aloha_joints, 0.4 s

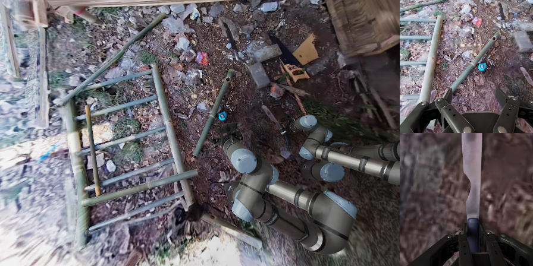R joints -51 -87 -145 -39 90 23, 334 -188 23, 0 0 -100, 26 -96 0, 27. L joints -44 -53 -111 -86 69 41, 374 343 434, 48 -2 -88, 1 -100 3, 87. Camera 255 494 1256, 19 -5 -98, -26 -96 0
[-0.765, -0.927, -1.938, -1.497, 1.210, 0.711, 1.00, -0.896, -1.510, -2.522, -0.677, 1.574, 0.399, 0.30]

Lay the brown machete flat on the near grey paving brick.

[-0.765, -0.927, -1.938, -1.497, 1.210, 0.711, 1.00, -0.895, -1.431, -2.490, -0.789, 1.573, 0.399, 0.00]
